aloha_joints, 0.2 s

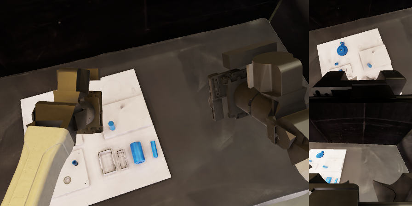R joints 0 72 71 -41 0 0, 339 -252 223, 75 0 -66, -1 -100 0, 74. L joints -23 116 103 -50 -3 -6, 423 73 115, 44 -13 -89, -29 -96 -1, 30. Camera 139 -5 766, 41 -14 -90, -33 -94 0
[-0.409, 2.017, 1.798, -0.874, -0.059, -0.099, 0.41, -0.008, 1.261, 1.247, -0.708, 0.000, 0.001, 1.00]

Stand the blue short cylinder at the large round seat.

[-0.450, 2.160, 1.984, -1.002, -0.064, -0.132, 0.42, -0.008, 1.261, 1.247, -0.708, 0.000, 0.001, 1.00]
